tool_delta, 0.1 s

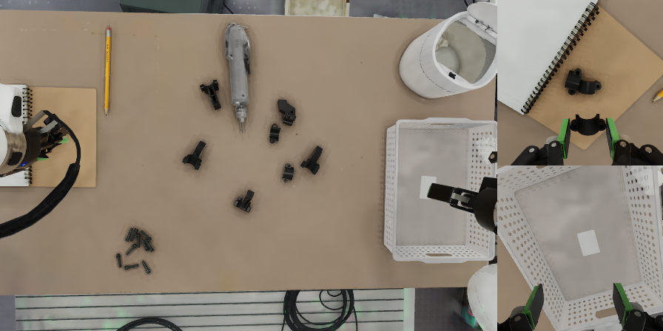R 424 676 -95, 0 100 0, 95 0 -30, 83. L -338 733 4, 0 100 0, 78 0 63, 43. Camera 803, 6 100 -5, 100 -6 0

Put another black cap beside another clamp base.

R500500500500500500501 L479514500500500500460
